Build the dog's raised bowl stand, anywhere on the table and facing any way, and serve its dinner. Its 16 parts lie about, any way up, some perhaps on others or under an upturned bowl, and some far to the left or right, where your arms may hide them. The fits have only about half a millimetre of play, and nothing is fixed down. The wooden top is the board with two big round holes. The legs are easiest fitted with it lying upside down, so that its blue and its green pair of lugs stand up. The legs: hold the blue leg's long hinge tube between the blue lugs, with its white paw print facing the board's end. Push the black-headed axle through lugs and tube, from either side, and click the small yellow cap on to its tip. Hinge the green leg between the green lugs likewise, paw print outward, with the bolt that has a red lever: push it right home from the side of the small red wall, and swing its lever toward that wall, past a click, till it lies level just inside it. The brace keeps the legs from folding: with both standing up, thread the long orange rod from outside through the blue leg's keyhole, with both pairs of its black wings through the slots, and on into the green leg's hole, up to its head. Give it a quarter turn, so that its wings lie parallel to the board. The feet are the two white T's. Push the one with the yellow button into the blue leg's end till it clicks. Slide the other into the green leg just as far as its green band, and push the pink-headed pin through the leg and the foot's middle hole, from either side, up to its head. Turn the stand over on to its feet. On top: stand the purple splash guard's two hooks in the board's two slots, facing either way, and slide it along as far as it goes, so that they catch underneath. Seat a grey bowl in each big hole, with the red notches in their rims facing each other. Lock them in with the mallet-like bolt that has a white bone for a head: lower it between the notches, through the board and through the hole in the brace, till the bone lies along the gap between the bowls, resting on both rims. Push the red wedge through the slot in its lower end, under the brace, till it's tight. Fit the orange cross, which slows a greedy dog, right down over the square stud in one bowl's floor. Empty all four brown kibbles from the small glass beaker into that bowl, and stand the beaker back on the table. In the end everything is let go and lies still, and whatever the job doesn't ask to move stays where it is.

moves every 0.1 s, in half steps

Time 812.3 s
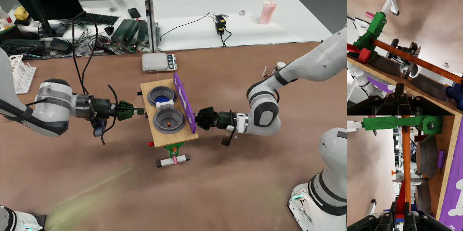C552 R517684393401497511503400502016e649588380 L472665385598519506487541590001e375554320

R493504500
R494504501
R496504502
R498504503
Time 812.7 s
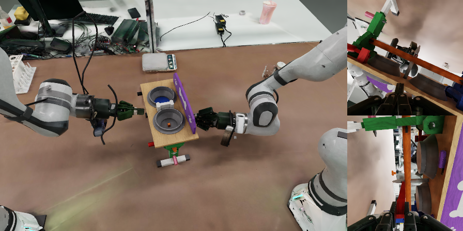C552 R516684393401497510503400502016e649588380 L472665385598519506487541590001e375554320

R499504504
R499502504
R502502504
R502502504
R502502504
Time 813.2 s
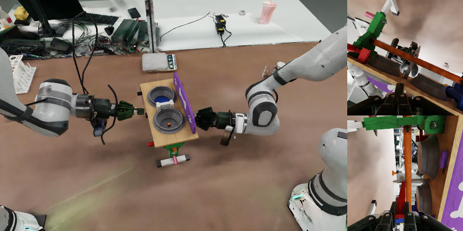C552 R516685393401498510502400501016e648588380 L472665385598519506487541590001e375554320

hold
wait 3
R492498497 L503500502
R486498496 L506498502
R480498494 L511498502
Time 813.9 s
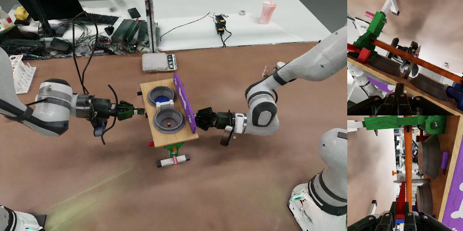C552 R515685393401498510502400501016e648589381 L473665385598519505487541590001e375554321

R474498495 L512500503
R474496495 L514500504
R473496494503500499490 L514500504
R474496492 L514500504
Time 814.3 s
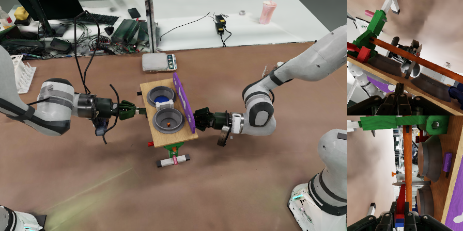C552 R512684392401497510503400502016e646589382 L474664385598519505488541590001e375554321

R474496492e502518511 L516500505
R474498492501498498490e505522511 L511502505
R473498494 L511502505
R475498491 L511502505
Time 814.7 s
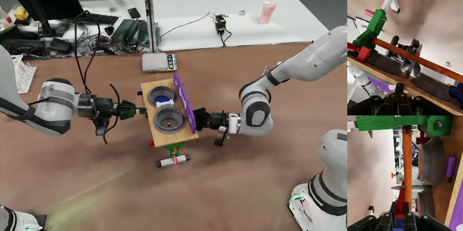C552 R509684392400497509503400501016e645591383 L475664385598519505488541590001e376554321

R476498489 L511502505
R481498490 L511502505
R480498487501498498490e509522508 L512502503
R479498484e508522510 L511504502
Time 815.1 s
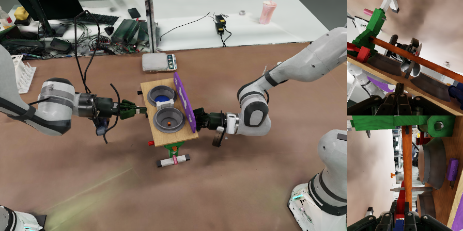C552 R507684392400497509503400502016e645592384 L475664385598519506487541590001e376554321

R476498482501496498490 L512504501
R477498480 L510504499
R479496481 L513502499
R480496480501494498490 L513502499
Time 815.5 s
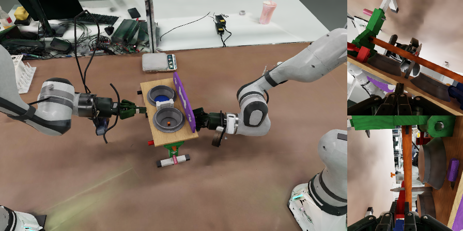C552 R507684392401497510503400502016e645593384 L474664386598519506487541590001e376554321

R480496480501494498490 L514502497
R480496480503494499490 L514502497
R480496480503494499490 L514502497
R480496480503494499490 L514502497
R480496480501494498490 L514502497
R491498489501498498490 L506500499
R500500500500500500490 L500500500
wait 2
R501500498500500500518
R501500498501500498518
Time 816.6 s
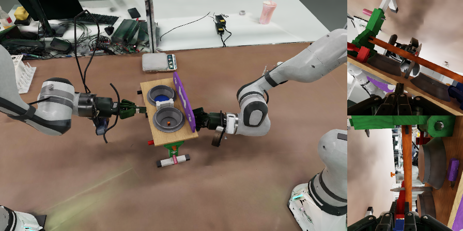C552 R507684392401497510503400502020e646594384 L474664386598519506487541590000e376554321

R501500498501500498518
R501496498502500501510
R502492501
R504492501
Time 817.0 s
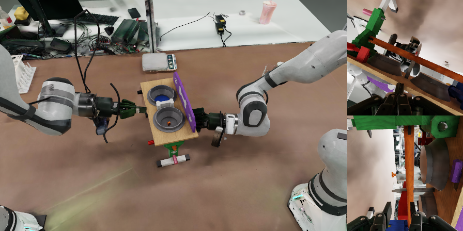C552 R506685392401497510503400502034e647595385 L475664386598519506487541590000e376554321

R503494499
R502496497
R501496496 L497502498
R502498494 L497502498
R502498494 L497502498
R502498494 L497502498
R502498494 L496502499
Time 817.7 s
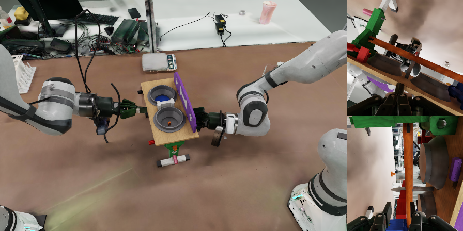C552 R506684392401497511503400502034e648596384 L475664386598519506487541590000e376554321

R529500493 L469500492
R557500490 L441500485
R587496492502494494540 L412500485502504504540
R606490496502490489540 L391498483506510506540
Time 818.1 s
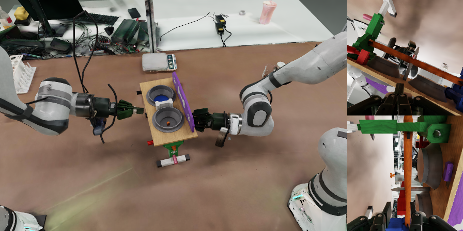C552 R510684391400496509504400499034e651596384 L472666386598521506486541590001e375554321

R615484500501486484540e544398419 L378488484510514507539
R588486498499488483534e520402429 L404482482508510503526
R579474497501484477521 L406480486508512506513
R570466491503478473508 L407484484512516508500
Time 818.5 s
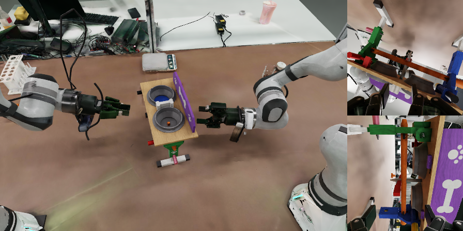C552 R525680393400499504501400496080e660586374 L457667388597525501490535593040e371554320

R575458492504474469500 L395486488514520512500
R564470494503480471500 L413482493510516507500
R565472495502480468500 L413480500512516508500
R565468493502478468500 L412484502513520509500
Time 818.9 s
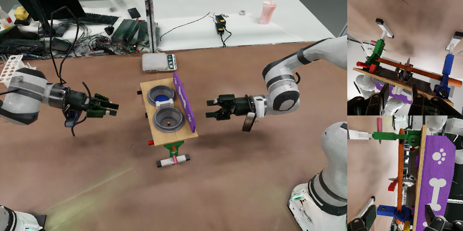C552 R533673395401508494492401491080e658572362 L445668389595532495496529596040e368553319

R567458496502474468500 L403486505516524513500
R554470498502482472500 L421484503512518508500
R555472500501482469500 L418486504512518508500
R554470498502478468500 L415490501513522509500
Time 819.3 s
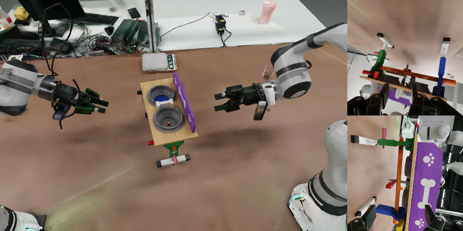C552 R541666396403518485485402485080e649560348 L434668392591539489503522598040e365553320

R557464501502476468500 L408494501516526513500
R562460512503476463500 L399494508518528512500
R563460520505474460500e232462390 L394496511520530513500
R558472517504474457500e252482411 L404498508518528512500
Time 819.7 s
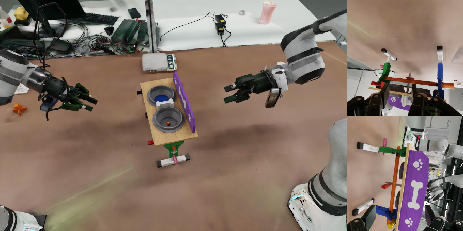C552 R548657397406523476482404479080e635552336 L422668395586548483511515598040e363553320

R556482520507472449500 L402502510518530512500
R553478525509472451500 L402506510518532512500
R546466528508476459500e413508469 L411506508515530510500
R548452536508476467500 L407506510516530513500
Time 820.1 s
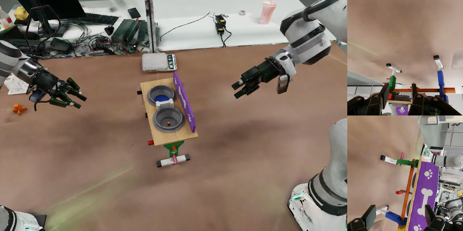C552 R558656399417544465466411470080e611552329 L410669399579558478523506597040e362554321

R550444540508476469500 L402508510516532513500
R542446538507478476500 L410506505514528512500
R543444543507478476500 L406504508516530513500
R545444544505476474500 L400506506517532514500
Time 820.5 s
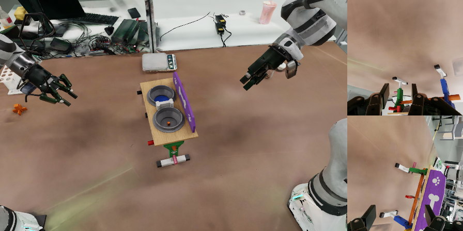C552 R568652404432560458457420458080e611552330 L397670404569568475536498593040e360555323

R534446539503478478500 L410504503514530512500
R531442544503478481500 L405504506513530513500
R533440551505478482500 L400506506514532514500
R531446544505480482500 L408506504513528513500
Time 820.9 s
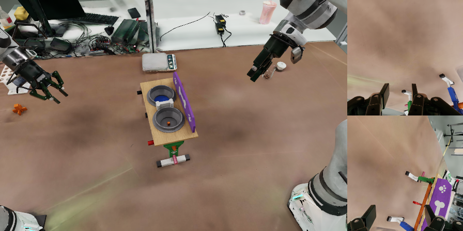C552 R575647411443568453455427449080e616552334 L385671407559576473548493587040e359555324

R538454544505478477500 L405506506514530514500
R542472545508474469500 L399510508515530517500
R536488540507474468500 L405510506513528516500
R538498544507472464500 L401512509515528517500
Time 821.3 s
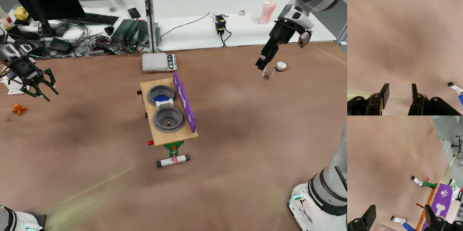C552 R583641417454574452455433440080e612553337 L374672411548583473560491580040e358556325

R541502546508470462500 L396512513515530517500
R538502544507472464500 L402512510513528516500
R538500547506472466500 L397512511515528517500
R539496550506470466500 L394514511515528517500
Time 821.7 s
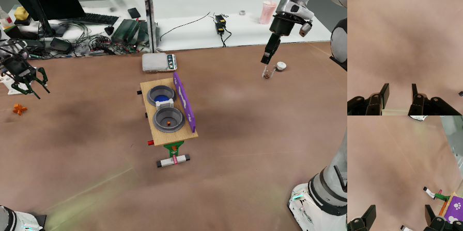C552 R590641423470582452455443431080e604557342 L362673415537590476570489571040e357556326

R537496546505472467500 L398514509515528517500
R536496548505472467500 L394514509515528517500
R536498548506472466500 L391514509514528519500
R531498547507472468500 L392514508512528518500
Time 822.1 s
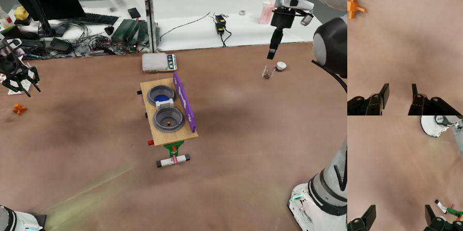C552 R598640430487587453458452423080e599561347 L349675419526595482579490560040e356557326

R531500547507472468500 L389514508512528518500
R530500549507474468500e439548531 L387516512512528518500
R531502551508474467500e439550531 L382518511512528518500
R518504541506480473500 L410514503508520513500
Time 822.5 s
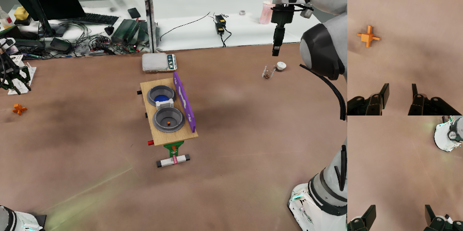C552 R604640436502590456463460416080e595564350 L336676424516598489586492550040e355557326

R519504544506480473500 L408516501507520512500
R523504549507478471500 L404516504507520514500
R528502555510476471500 L392518508509524515500
R519502544508480474500 L409516500506518513500
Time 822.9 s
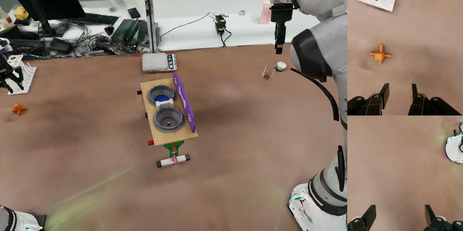C552 R609641441513591460467466412080e592567352 L327678427510599494590494542040e353558327

R518506545508480474500 L408524501504518512500
R520506549509478472500 L405530502506518513500
R525508557511474469500 L395536507507520514500
R513506545508480474500 L415530499502516511500
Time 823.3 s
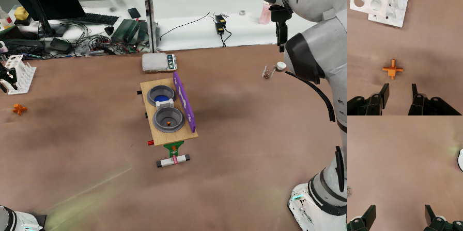C552 R615642448526591467474473407080e590570353 L315681431503600500594497535040e350560330

R518512553510476471500 L436548489499512509500
R525516564510472466500 L457564486497510505500
R519514555510476471500e445546507 L468556483497508505500
R516526559509474468500e437552504 L474542478495506504500e501512517
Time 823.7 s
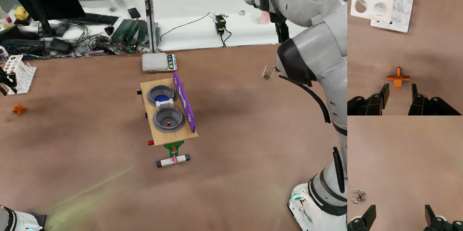C552 R621644455538589475482480404080e586573355 L311689433501600502595498532040e349563333

R519534565512470464500 L473522475493506503500e504504508
R515526553510474466500 L476506475493506503500
R507540550512472464500 L479498477496504502500
R501550549513470463500 L484496477
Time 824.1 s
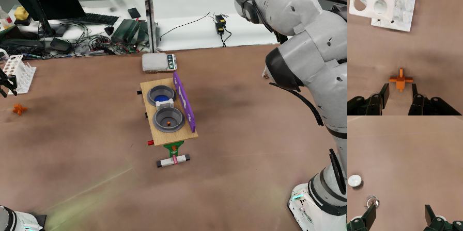C552 R625650465551584485493487401080e581578356 L310691432500600501595500531040e349564335

R496544538511474469500 L485498478
R485556531512474467500 L493498481
R477564528512472467500 L501498484
R473558523513474470500 L508498488
